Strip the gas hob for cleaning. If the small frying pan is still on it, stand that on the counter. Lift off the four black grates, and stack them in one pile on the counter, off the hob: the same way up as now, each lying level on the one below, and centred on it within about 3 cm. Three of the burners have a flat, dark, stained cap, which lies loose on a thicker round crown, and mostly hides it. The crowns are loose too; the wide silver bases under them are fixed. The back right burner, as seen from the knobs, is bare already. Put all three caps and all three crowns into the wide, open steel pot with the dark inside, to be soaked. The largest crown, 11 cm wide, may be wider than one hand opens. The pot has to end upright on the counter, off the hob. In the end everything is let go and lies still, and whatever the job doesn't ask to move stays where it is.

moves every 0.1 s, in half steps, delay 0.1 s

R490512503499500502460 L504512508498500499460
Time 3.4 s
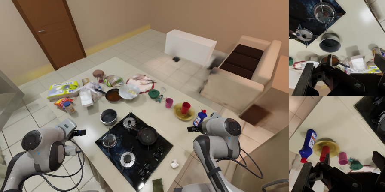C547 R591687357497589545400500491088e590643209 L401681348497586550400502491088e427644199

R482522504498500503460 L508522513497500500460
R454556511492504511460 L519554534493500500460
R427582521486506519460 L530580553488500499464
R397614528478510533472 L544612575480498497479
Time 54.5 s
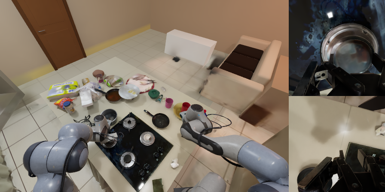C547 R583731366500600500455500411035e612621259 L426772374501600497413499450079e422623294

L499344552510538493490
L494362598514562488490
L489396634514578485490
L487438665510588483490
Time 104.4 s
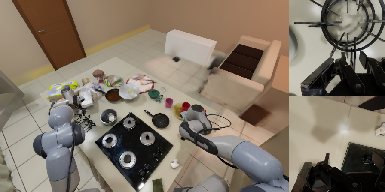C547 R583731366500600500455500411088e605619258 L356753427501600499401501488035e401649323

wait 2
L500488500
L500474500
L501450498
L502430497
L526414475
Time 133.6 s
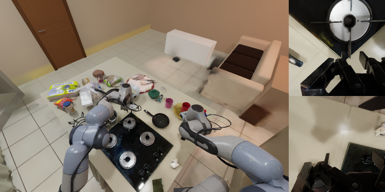C547 R583731366500600500455500411088e605619258 L469753439500600498400500495035e432656330

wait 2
L498510499
L497520498
L494548498
L492574497
L493584500
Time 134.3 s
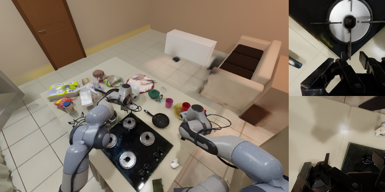C547 R583731366500600500455500411088e605619258 L469756439500600497400500495035e432658330

L492586501
L493568502
L493550502
L495534504
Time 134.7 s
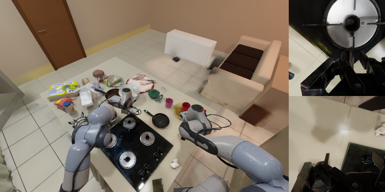C547 R583731366500600500455500411088e605619258 L469767438501600496400500495035e432662332

L495524504
L495516504
L495510504
L495508504
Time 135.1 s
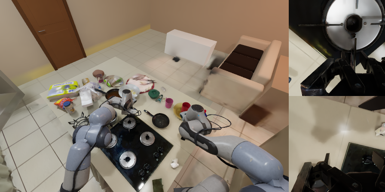C547 R583731366500600500455500411088e605619258 L469771438501600496400501495035e432663333

L495506504
L494506501
L496504499
L500500497502502501465
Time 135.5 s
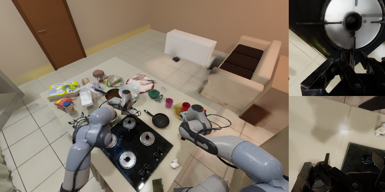C547 R583731366500600500455500411088e605619258 L468772439501600498400501494035e432663333

L501498498502502501465
L502494497502502501465
L500494497502500501481
L498494496
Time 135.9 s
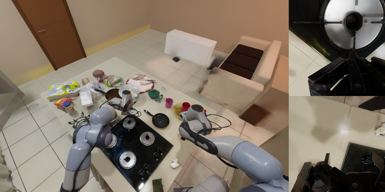C547 R583731366500600500455500411088e605619258 L468772439500600499400500495004e433663333

L498494496
L498494496
L498494499
L500496500
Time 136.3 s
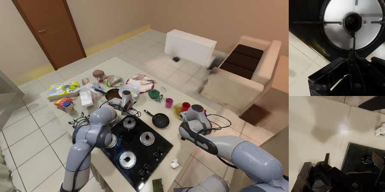C547 R583731366500600500455500411088e605619258 L468772438500600499400500495004e433663333

hold
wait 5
L502492501
L502484501
L502470501
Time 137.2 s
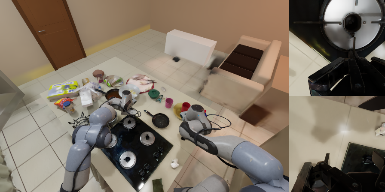C547 R583731366500600500455500411088e605619258 L468771438500600499400500495004e433662332

L500458500
L500428497
L499404494
L502370491
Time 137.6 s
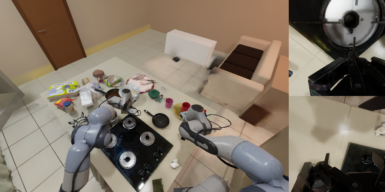C547 R583731366500600500455500411088e605619258 L468765440500600501400500495004e433659331

L504346491
L486342489495504496496
L468350489494508495496
L425392484493514492496
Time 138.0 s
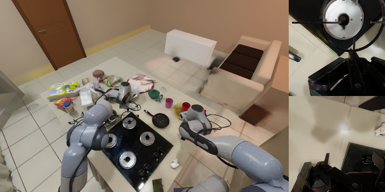C547 R583731366500600500455500411088e605619258 L465743439497600501400497494004e431651326

L387432481493520492496
L358466479494524491496
L347484471494526491496
L348488466494526491496
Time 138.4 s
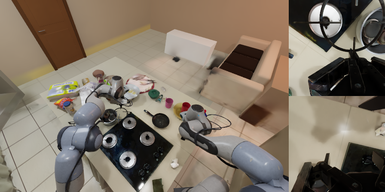C547 R583731366500600500455500411088e605619258 L448731438496600501400496501004e426644321

L355484467496528492496
L360480467499530492496
L360480470499530492496
L359486472499530492496
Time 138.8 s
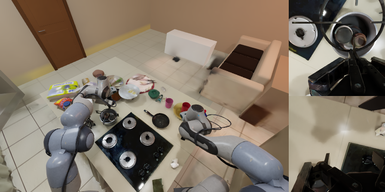C547 R583731366500600500455500411088e605619258 L422729434497600499401497513004e417639317

L356490475499530492496
L357494478502528491496
L358498479502528491496
L362498481502526491496
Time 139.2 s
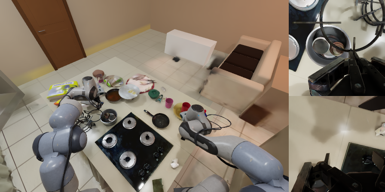C547 R583731366500600500455500411088e605619258 L398728430496600498403497526004e410637313

L363498483502524491496
L377502488502520491496
L390506493503518492496
L420524503503514492496
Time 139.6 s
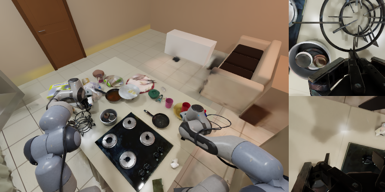C547 R583731366500600500455500411088e605619258 L375728425496600497406498534004e403637312

L443542510503510492496
L471558518504508491496
L490566520503508490496
L500562520502506491496
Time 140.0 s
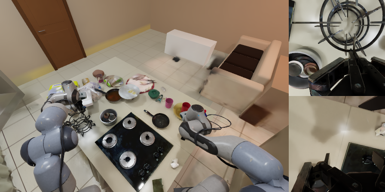C547 R583731366500600500455500411088e605619258 L364733423496600497407497536004e400638312

L504552518503506492496
L502540517503506492496
L504530515505506494496
L503520512503506492496
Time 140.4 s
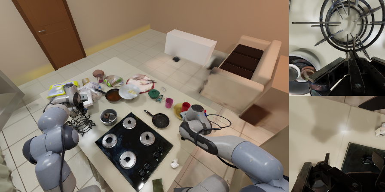C547 R583731366500600500455500411088e605619258 L364741424497600497407498537004e398641314

L503512512502506494496
L500506513502506494496
L502504514502506494496
L502504514502506494496
L502504514502506494496
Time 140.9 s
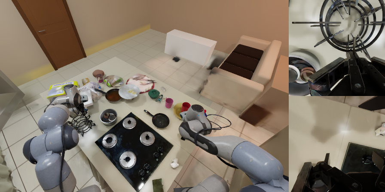C547 R583731366500600500455500411088e605619258 L365742424497600497407499537004e398641315

L500504513504504495531
L498504513504502495531
L497502510502500497531
L498502509501500498519
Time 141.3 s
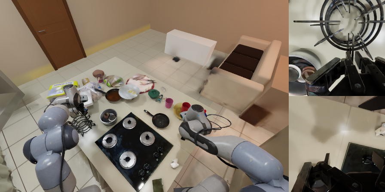C547 R583731366500600500455500411088e605619258 L365742425499600498408500539016e398641315

L499504504500500500506
L502504501
L504504498
L504500498
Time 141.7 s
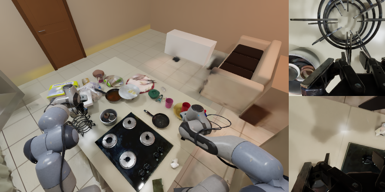C547 R583731366500600500455500411088e605619258 L364743426500600499408500539035e398642316

L504498498
L504498498
L504498498
hold
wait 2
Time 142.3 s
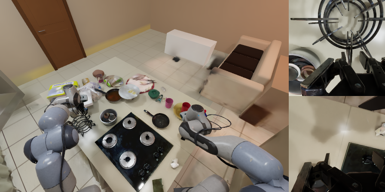C547 R583731366500600500455500411088e605619258 L365743426500600499408500539035e398642316

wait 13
L500500497
L500500497
hold
hold
L498490499
L498478499
L498456499
L498438499
L502414491
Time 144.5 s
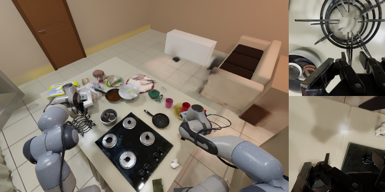C547 R583731366500600500455500411088e605619258 L365740425500600499408500539035e398641314

L505398484
L514394465501500498540
L521398448502500497540
L524418441501500496540
